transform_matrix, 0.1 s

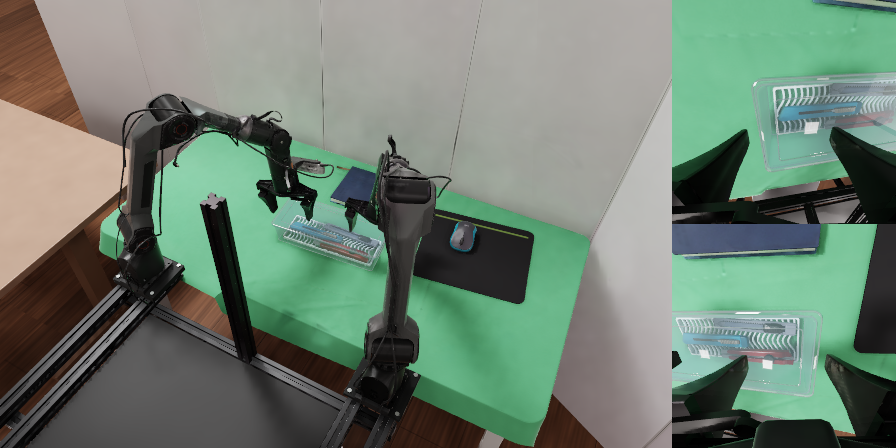R 321 -124 78, -2 15 -99, 6 -99 -15, 98. L 304 96 74, -2 -15 -99, 5 -99 15, 98. Camera -523 -464 1054, 62 32 -72, 46 -89 0
right matrix: 0.998 0.056 -0.022 0.321 0.059 -0.986 0.153 -0.124 -0.013 -0.154 -0.988 0.078; gripper: 0.098
left matrix: 0.998 0.054 -0.017 0.304 0.051 -0.987 -0.150 0.096 -0.025 0.149 -0.989 0.074; gripper: 0.098

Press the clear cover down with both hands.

right matrix: 0.998 0.066 -0.022 0.318 0.068 -0.986 0.152 -0.124 -0.012 -0.153 -0.988 0.064
left matrix: 0.998 0.061 -0.006 0.305 0.059 -0.985 -0.160 0.096 -0.015 0.159 -0.987 0.064
